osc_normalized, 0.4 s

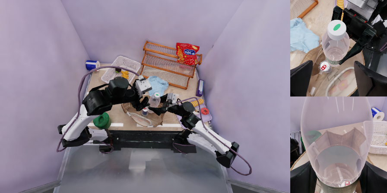R 174 -25 323, 30 95 11, 95 -30 -1, 58. L 154 21 438, 35 -84 -42, -92 -39 1, 65. Camera -108 49 967, 45 -4 -89, 0 -100 5

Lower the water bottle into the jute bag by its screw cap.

[0.000, 0.000, 0.000, 0.000, 0.000, 0.000, -0.11, 0.007, -0.074, 0.019, 0.047, -0.014, -0.001, -0.50]
